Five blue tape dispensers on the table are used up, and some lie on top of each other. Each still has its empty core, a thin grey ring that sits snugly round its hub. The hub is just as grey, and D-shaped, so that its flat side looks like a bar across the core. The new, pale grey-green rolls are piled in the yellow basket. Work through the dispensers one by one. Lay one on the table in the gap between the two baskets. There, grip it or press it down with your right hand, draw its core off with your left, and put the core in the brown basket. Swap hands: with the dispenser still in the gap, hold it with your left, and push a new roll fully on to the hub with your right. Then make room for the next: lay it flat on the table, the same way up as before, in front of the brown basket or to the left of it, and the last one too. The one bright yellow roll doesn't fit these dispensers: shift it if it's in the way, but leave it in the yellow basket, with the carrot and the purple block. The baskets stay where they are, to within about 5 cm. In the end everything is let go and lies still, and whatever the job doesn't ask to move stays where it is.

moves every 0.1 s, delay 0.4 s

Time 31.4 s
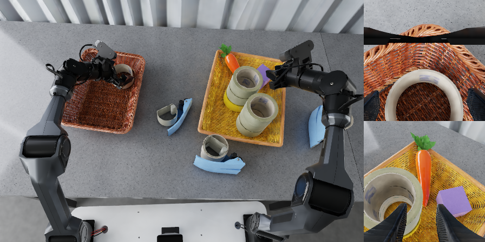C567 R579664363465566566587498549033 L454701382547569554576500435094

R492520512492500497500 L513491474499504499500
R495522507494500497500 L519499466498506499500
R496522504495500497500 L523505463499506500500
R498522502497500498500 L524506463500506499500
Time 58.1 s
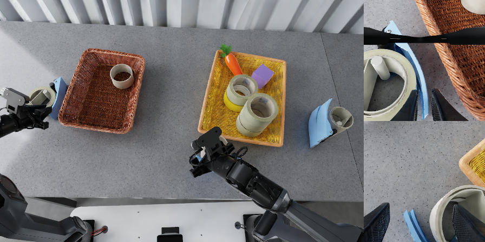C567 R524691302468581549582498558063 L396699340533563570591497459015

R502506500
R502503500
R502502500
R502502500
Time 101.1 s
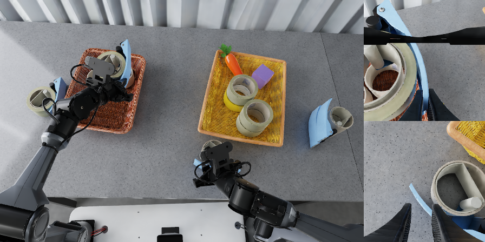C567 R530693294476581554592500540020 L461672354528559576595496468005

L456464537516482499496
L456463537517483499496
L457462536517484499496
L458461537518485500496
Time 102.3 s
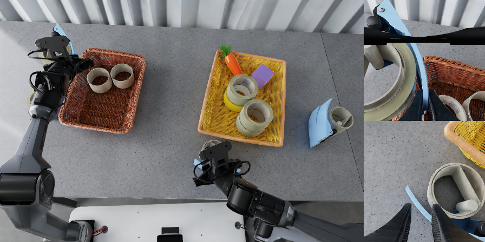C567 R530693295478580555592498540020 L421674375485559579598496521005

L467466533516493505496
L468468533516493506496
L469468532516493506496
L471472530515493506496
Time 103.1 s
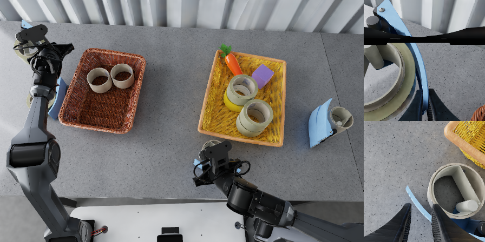C567 R530693295478580555592498540020 L396682391461556573587496550005

L496481513511501505496
L498482509509501504496
L499487505506502503496
L501479506506503504496
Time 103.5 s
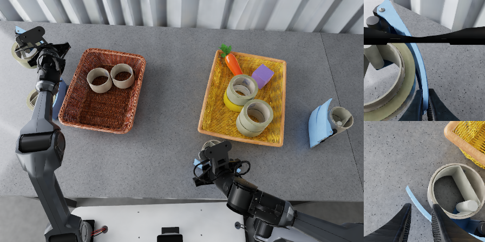C567 R530693295478580555592498540020 L387694396452558566579497561005

L500479505505503504496
L499478504505502503496
L499471506507503504496
L499465508508504505496
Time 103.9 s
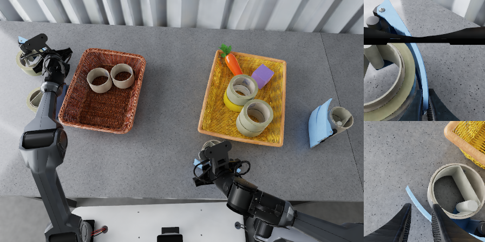C567 R530693295478580555592498540020 L387703395451562561576496565005

L499461510509505506496
L499460510509505506496
L499460510510505506496
L499460510510505507496
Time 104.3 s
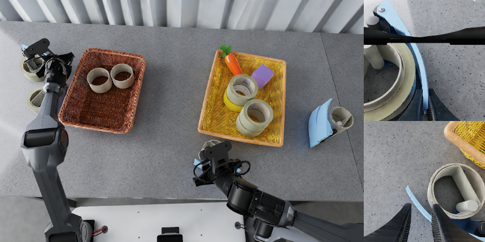C567 R530693295478580555592498540020 L387707394451565558574496567005

L499462509509505506496
L500469508508504505496
L500489502503501501496
L500506498499499499496
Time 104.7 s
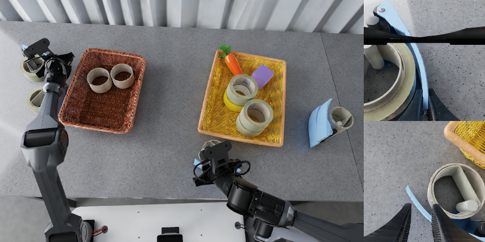C567 R530693295478580555592498540020 L387706394451565558574496567005

L500517495496497497496
L500521494495497496496
L500524494494497496496
L500524494494497496496
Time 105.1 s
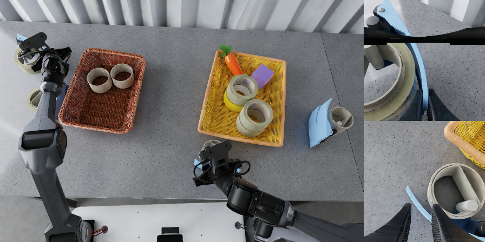C567 R530693295478580555592498540020 L386699396450558564577496564005

L499522494495497497496
L499520494495497498496
L499518494495497498496
L499519494495497498496
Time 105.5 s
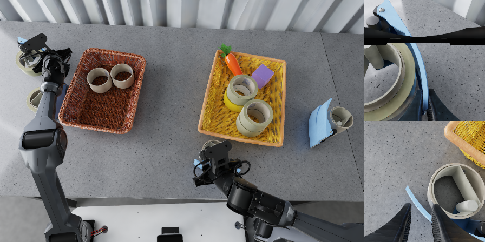C567 R530693295478580555592498540020 L386702395451561562575495566005

L500517495496498498496
L500514496497498498496
L500512496497499498496
L501511496497499498496
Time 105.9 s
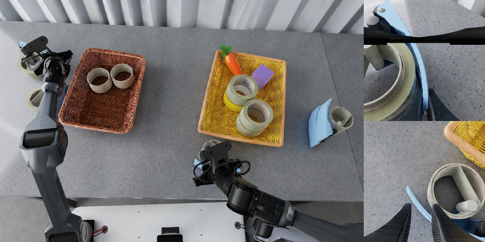C567 R530693295478580555592498540020 L386705394450563559574496567005

L501511496497499498496
L500511496497499499496
L500510497497499499496
L500508497
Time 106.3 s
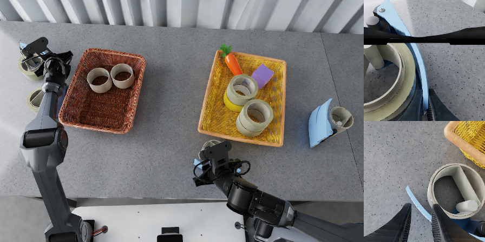C567 R530693295478580555592498540020 L386705394450564559574495567005

L500505498
L500503499
L500502499
L500502499
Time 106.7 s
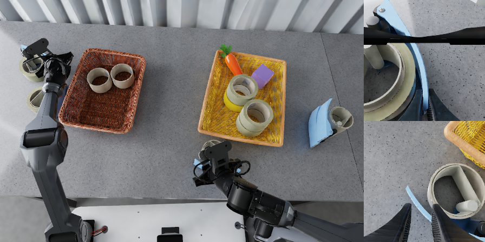C567 R530693295478580555592498540020 L386707394451565558573495568005

L500502499
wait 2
R498503505500500500540 L500501500500500500514
R496506509500500500540 L500501500500500500510
R493507513500499500529 L500497500500500500506
R491507514501499501510 L501492500
R491506515 L501486500
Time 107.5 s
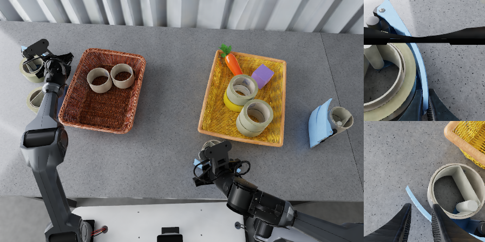C567 R530693295478581555592498540028 L386707393451566557573496568007

R491506515 L500481500
R492507515 L501480500
R492508514 L501481500
R493511511 L502487500
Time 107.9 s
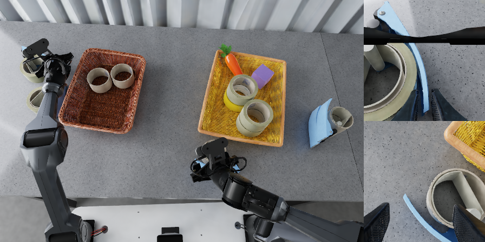C567 R528696299479581555592498539064 L386706393451566557574497568015

R494514508 L502493500
R497515505 L502496500
R499512502 L502498500
R500510500 L502498501
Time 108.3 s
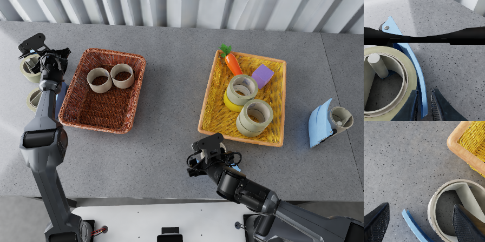C567 R526699303479581555592497539064 L386700393450565557573497568015

R500510500 L502498501
R501510499 L502498501
R501510499 L502499501
R501510499 L502499501
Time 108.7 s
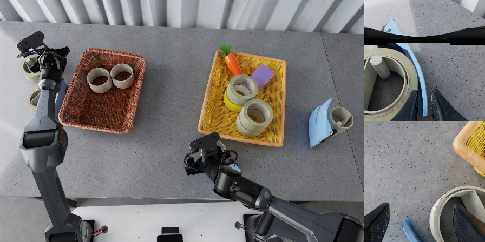C567 R525703305478580555592497540064 L386699393450566557573497568015

R501509499
R501506498
R501504498
R501503498
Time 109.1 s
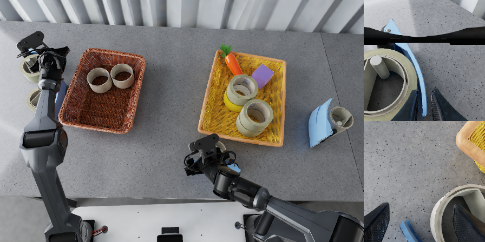C567 R525706305478580556592497540064 L386699393451566557573496568015

R501502498
R501502498
R501502498
R501501498
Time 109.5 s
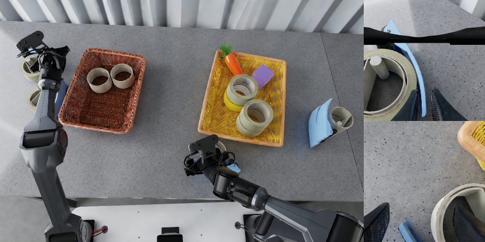C567 R525707305478580556592497540064 L386698393451566557573496568015

hold
hold
hold
hold
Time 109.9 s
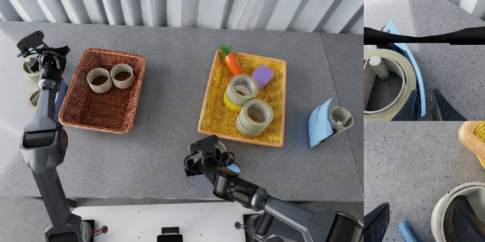C567 R525708305478580555592497540064 L386698394451566557573496568015

R500499500500500500468 L506499496499503500540
R500499500500500500468 L511497493498507499540
R500499500500500500482 L519495489497512499540
R500500500500500500488 L524493488497515498540
R494492494500497500488 L526494486497516498533
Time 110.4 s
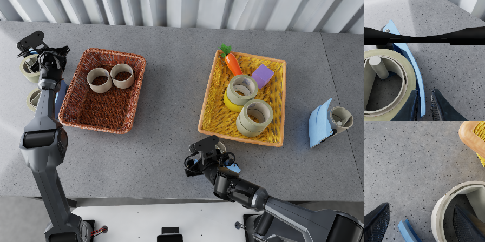C567 R525708305478580555592498540050 L386698393451566557573496568030

R488485488501494499488 L527495486497516498516
R480476486501487499490 L528497486497517498500
R473469486501482499490 L528497486498517499500
R468465491502478500490 L529498486498517499500
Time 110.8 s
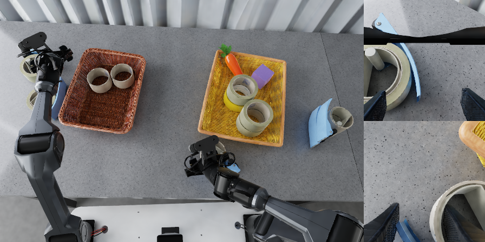C567 R525708305478580555592498540044 L392696389459569559581497559086

R467465495502477500490 L529499487499516498500
R465464500502477500490 L529500487499516498500
R464464504502478501490 L529501487499516498500
R465467510502479501490 L529502487499516498500
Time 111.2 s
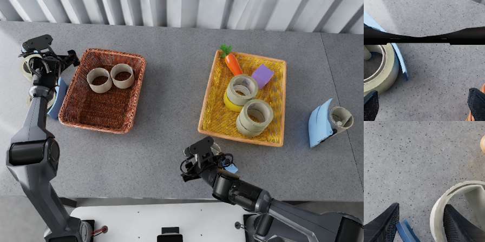C567 R518701300470581550584498554044 L401693383472573563591499541096

R465468513503479501490 L530502487500516497500
R465468517503478502490 L530502487500516497500
R465467520503478503490 L529503487500515497500
R466468524503477505490 L529503487500515497500
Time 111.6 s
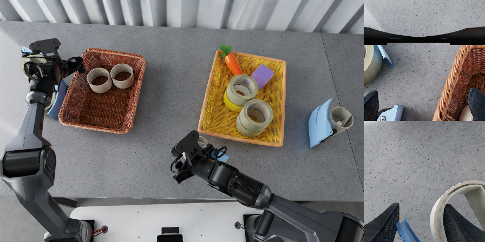C567 R508691299458581541569498573044 L409691377484575564597501524096

R467468526503477506490 L529504486500515497500
R471472530503477507490 L530506486499515497500
R474474533502476508490 L530507485498515497500
R481480535502477508490 L530508484498514496500
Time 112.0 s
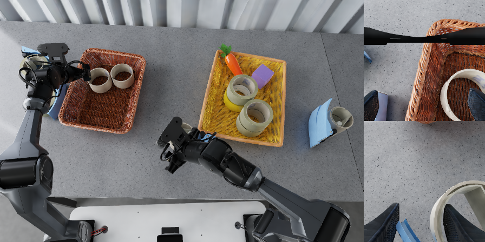C567 R498683306451581531549497587044 L418689371496575566600501505096

R486485536502477509490 L530509483498514495500
R492493533502479511490 L530510483497514495500
R496498530502480512490 L531510483497515495500
R497504523502482513490 L531510483497515495500
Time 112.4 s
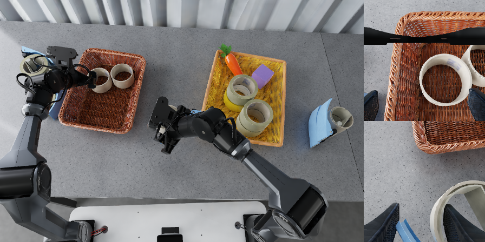C567 R491680316444580519529498596044 L425688367505575566599503488096

R497507517502483514490 L532510483497514495500
R494508507501486513490 L532510482496514495500
R491507500500489512490 L532511482496514494500
R492505495500493509490 L533511481496515494500
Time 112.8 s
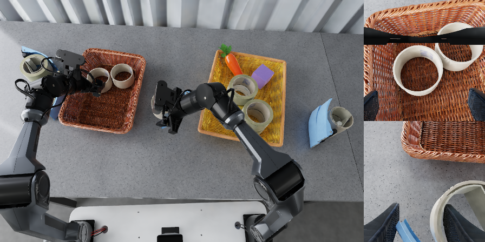C567 R492686329438578505507499600044 L433687361517576563595504470096

R493505495499497506490 L533511481496515494500
R495502497500499504490 L534511481495515494500
R497501499500499502490 L534511480495515493500
R496493497500499503490 L534512480494515493500
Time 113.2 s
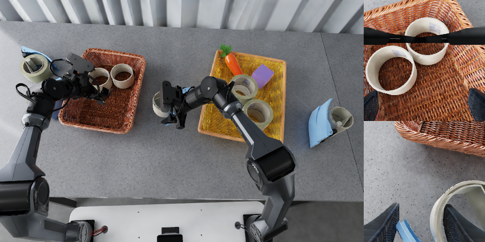C567 R494697334435576496492498600044 L441686355526576559588506454096

R494486495500499505490 L534512479494515493500
R491481495499500507490 L535511479494515492500
R491479494499500507490 L535511478493515492500
R491479494499500507490 L536511477493516492500
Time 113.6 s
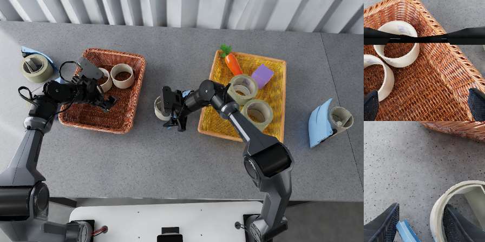C567 R495704335438578495490499599044 L449685350536576554578507438096

R490479494499500507490 L536510477493516492500
R491480494499500507490 L536510477493516492500
R492482496500500506490 L534510478492514492500
R495487497500500504490 L529510482492510492500
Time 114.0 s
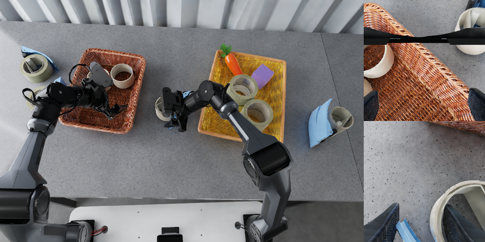C567 R496706335439579495490498599044 L457685344545577546563508423096

R500499499500499500490 L525509485492508492500
R503507501500499498490 L522509487492506491500
R504511502500499496490 L521509488491506491500
R505513503500499496490 L520509489491505491500
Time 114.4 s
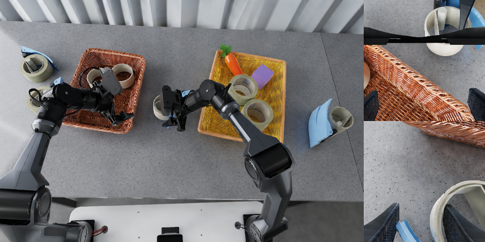C567 R494702335435576495491498600044 L464685339551577538550509414096

R506515503500499495490 L520509489491504492500
R505515503500499495490 L520509490491504492500
R505516503500500495490 L519508490491504491500
R505515504500500496490 L518508491491504491500
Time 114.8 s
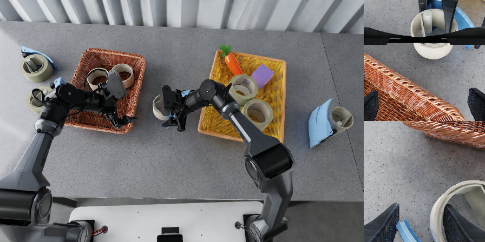C567 R494702334436576495490498599044 L467685337554577535544510411096

R504513503500500497490 L517508493491502491500
R503511502 L516508494491501492500
R503510502 L515508495491500492500
R503510502 L514508495490500492500
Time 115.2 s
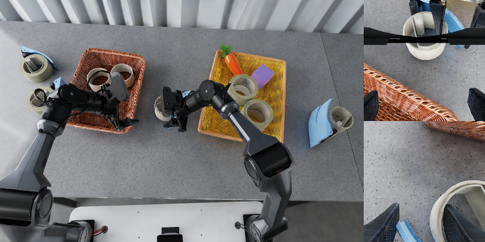C567 R495704335438578494489498599044 L469685335555577532539510409096

R503510502 L513508496490500492500
R503510502 L513508496490499491500
R502508502 L511507497492499492500
R502506501 L508504498495499494500
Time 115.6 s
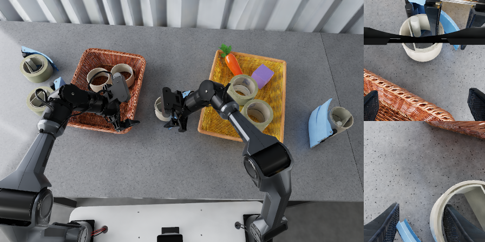C567 R495704335438579494488498599044 L470685334556577531538510408096

R501503501 L505502498496499496500
L502502498497499498500
L500502499
L500501499
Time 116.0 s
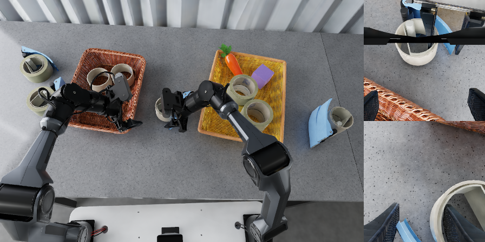C567 R496707335440580494488499599044 L473686334560575527538503408096

hold
hold
hold
R500499500500500500521 L503502503500501499500
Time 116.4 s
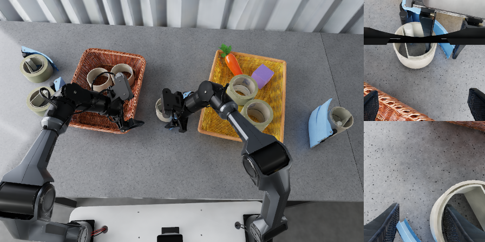C567 R496707335440580494488499599044 L473686334561575526539500408096

R500499500500500500521 L507504506
R500491500500500500514 L512505511501502499500
R500481500 L515504515503503499500
R502474501499502500500 L518502517504504498500
R504471501498505500500 L519502518505503498500
